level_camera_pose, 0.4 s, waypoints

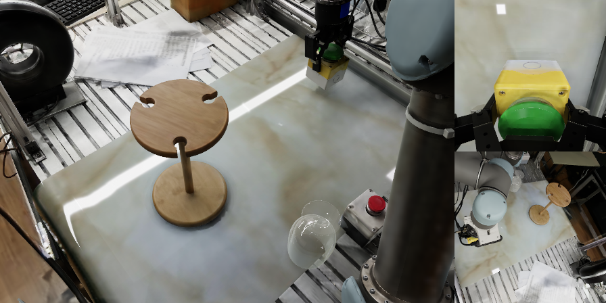R 252 624 746, 11 98 -16, 77 1 64, 71. Camera 709, 1 80 60, 100 -1 0
R563656437511598484577501564071

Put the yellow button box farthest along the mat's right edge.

R565666443512598485577500564030
